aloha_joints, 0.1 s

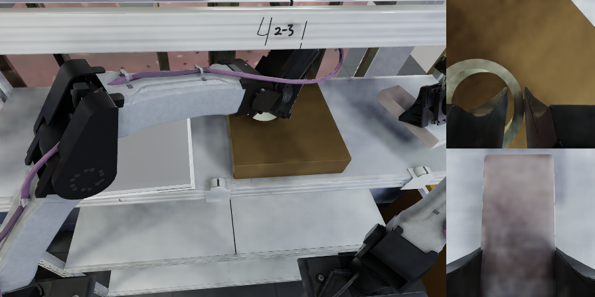R joints -50 119 81 -25 -49 -54, 376 -585 64, 77 27 -58, 30 -95 -3, 62. L joints -60 135 117 -19 -22 -11, 364 -203 133, 70 -47 -55, -59 -81 -6, 18. Camera -95 -16 568, 61 -7 -79, -8 -100 3
[-1.039, 2.357, 2.048, -0.323, -0.375, -0.189, 0.21, -0.870, 2.069, 1.416, -0.445, -0.862, -0.943, 0.71]

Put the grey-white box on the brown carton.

[-0.996, 2.440, 2.088, -0.308, -0.313, -0.229, 0.00, -0.870, 2.069, 1.416, -0.445, -0.862, -0.943, 0.24]
